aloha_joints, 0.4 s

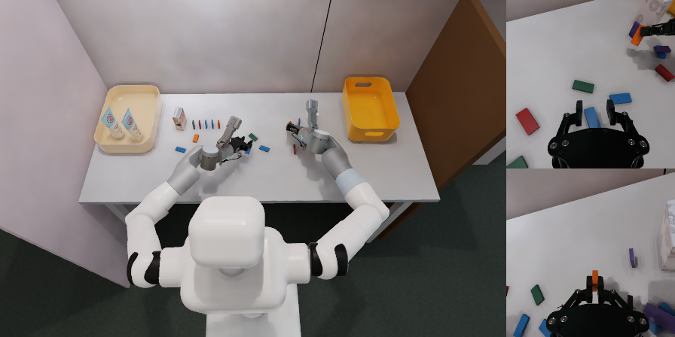R joints 53 42 -61 -73 98 24 -19, 665 -235 73, 78 28 -56, 4 -92 -39, 7. L joints -45 24 57 -84 -63 38 15, 591 -33 71, 66 -54 -52, -58 -81 11, 35. Camera -193 -46 1184, 50 -1 -87, -3 -100 -1
[-0.783, 0.419, 0.988, -1.475, -1.096, 0.660, 0.257, 0.50, 0.933, 0.728, -1.066, -1.280, 1.709, 0.426, -0.334, 0.09]

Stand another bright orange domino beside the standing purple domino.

[-0.708, 0.273, 0.936, -1.519, -1.157, 0.766, 0.676, 0.51, 0.938, 0.689, -1.160, -1.325, 1.500, 0.325, -0.530, 0.00]
